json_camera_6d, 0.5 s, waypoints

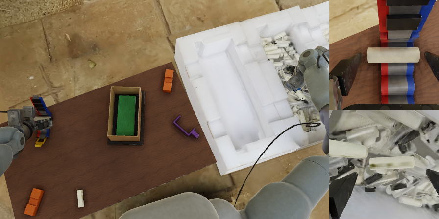R 573 -128 1397, 18 11 98, -73 -65 20, 90. L -504 40 1300, 0 -21 98, 100 0 0, 83. Camera 1447, 0 -30 -95
{"right": {"position": [0.573, -0.128, 1.397], "rotation": [-0.659, 0.751, 0.040, -0.730, -0.652, 0.205], "gripper": 0.090}, "left": {"position": [-0.504, 0.040, 1.300], "rotation": [0.000, -0.977, -0.213, 1.000, 0.000, 0.000], "gripper": 0.083}}

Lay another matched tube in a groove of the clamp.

{"right": {"position": [0.573, -0.128, 1.396], "rotation": [-0.665, 0.746, 0.034, -0.727, -0.657, 0.201], "gripper": 0.090}, "left": {"position": [-0.505, 0.050, 1.263], "rotation": [0.003, -0.978, -0.210, 1.000, 0.004, -0.002], "gripper": 0.084}}
